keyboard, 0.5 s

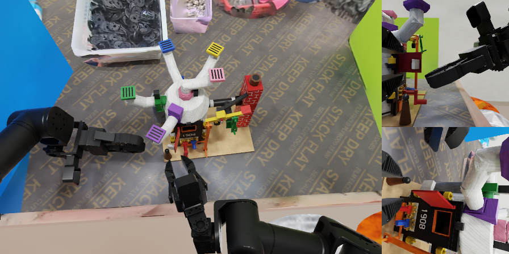R -36 781 251, -30 42 86, 94 -3 34, 30. L -138 745 293, 100 0 -6, 0 100 0, 31. Camera 873, 0 91 42, 100 0 0

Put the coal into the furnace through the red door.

R> a11 f6 k3 e2
